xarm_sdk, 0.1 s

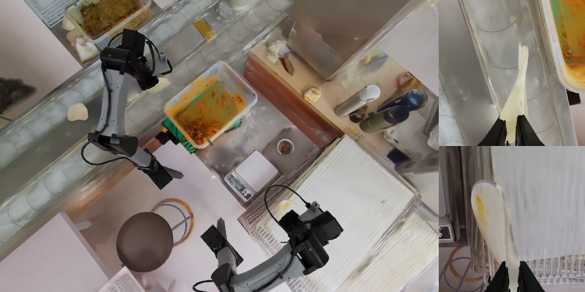R 291 -303 250, 20 -4 -98, 0 -100 4, 9. L 272 451 279, 24 17 -95, -26 -94 -24, 10. Camera 183 -34 1027, 13 14 -98, 74 -68 0
right.set_servo_cartesian([291.0, -303.2, 250.2, 177.7, -11.4, 0.5])
right.set_gripper_position(80)
left.set_servo_cartesian([272.1, 450.6, 278.7, -166.1, -10.5, -18.4])
left.set_gripper_position(83)

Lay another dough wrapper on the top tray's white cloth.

right.set_servo_cartesian([305.8, -345.7, 246.6, 176.3, -12.1, 1.3])
right.set_gripper_position(67)
left.set_servo_cartesian([290.8, 413.7, 289.3, -165.7, -14.1, -17.0])
left.set_gripper_position(71)
